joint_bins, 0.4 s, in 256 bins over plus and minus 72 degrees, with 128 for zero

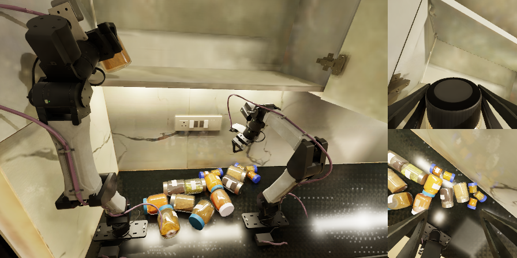R joints 14 72 83 -80 -4 -24, 241 -237 283, 32 15 -94, 61 -79 8, 90. L joints 2 65 147 -55 6 -22, 96 298 755, 89 -7 46, -22 -93 29, 80. Camera -455 107 758, 87 -13 -47, -11 -99 6

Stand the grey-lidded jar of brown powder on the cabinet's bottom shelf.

170 137 122 134 128 113 255 112 145 121 144 102 158 111
